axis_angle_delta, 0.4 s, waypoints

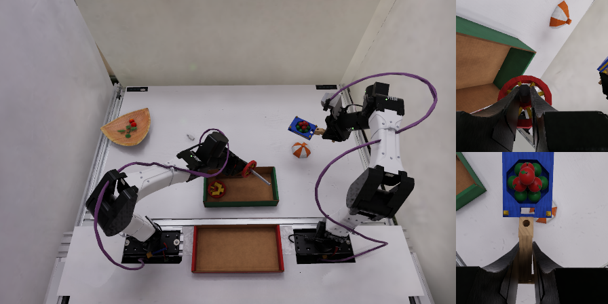R 324 -312 205, 37 59 -72, 85 -53 0, 14. L 249 -28 119, 42 -60 -68, 53 -44 72, 15. Camera -181 18 937, 51 1 -86, 0 -100 -1

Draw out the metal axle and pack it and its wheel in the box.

right position: 0.0 -0.2 -0.1; rotation: 0.46 0.76 -0.46 1.0; gripper: 0.0
left position: -0.3 1.2 -6.6; rotation: 0.73 0.15 0.67 11.1; gripper: 0.0
